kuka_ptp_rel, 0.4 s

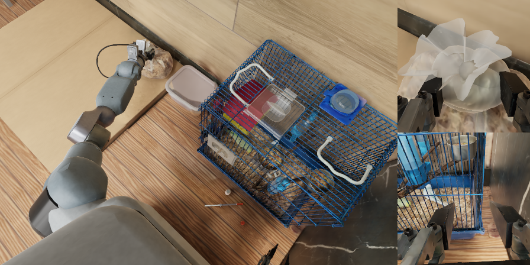R joints -139 70 34 139 15 5 12, 249 -252 359, 91 0 -42, 0 -100 0, 41. L joints 40 -49 -32 -37 -38 10 0, 603 757 216, 73 48 -50, 55 -84 0, 48. Camera 133 -1 1197, 27 24 -93, 66 -75 0

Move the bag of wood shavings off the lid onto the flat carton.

R: GRIP(40.1)
L: PTP_REL {A1 -3.36, A2 -1.41, A3 1.53, A4 7.31, A5 1.27, A6 -4.57, A7 1.89}
L: GRIP(86.2)
